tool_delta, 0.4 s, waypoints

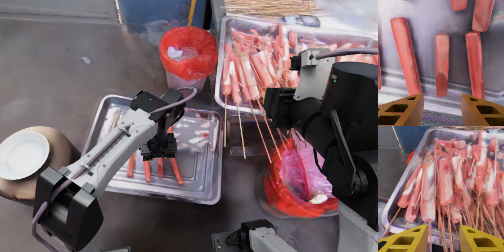R 206 360 281, -6 52 85, 100 0 7, 27. L -47 665 263, 1 100 -4, 99 0 13, 32. Camera 996, 6 87 49, 100 -6 0

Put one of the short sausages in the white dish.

R500500500500500500501 L496499559501499500501
